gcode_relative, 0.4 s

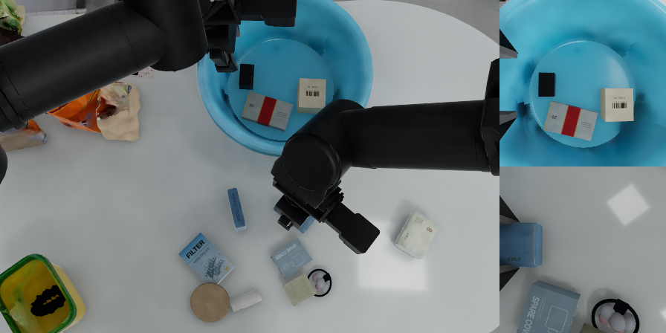R 334 -60 16, 0 0 -100, -80 60 0, 37. L 575 73 176, 18 -18 -97, -98 0 -18, 53. Camera 156 17 848, 30 2 -95, 5 -100 0

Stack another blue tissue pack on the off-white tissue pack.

T1 G91 G1 X-6.0 Y-45.0 Z42.1 A0.1 B0.2 C-15.8 S31.4
T2 G91 G1 X-73.7 Y-8.7 Z-18.2 A1.3 B1.7 C3.5 S53.9
